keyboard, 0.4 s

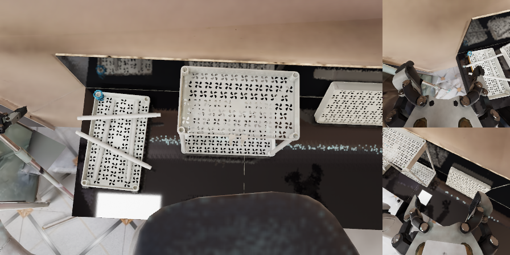R 459 712 111, -37 59 72, 89 -1 46, 120. L -459 800 232, 23 54 81, 96 1 -28, 120. Camera 1064, 0 98 20, 100 0 0

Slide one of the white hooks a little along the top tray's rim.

R> a45 f3 w17 k4 q8 l5 x26 L> d44 f1 s12 i2 e3 l2 x16
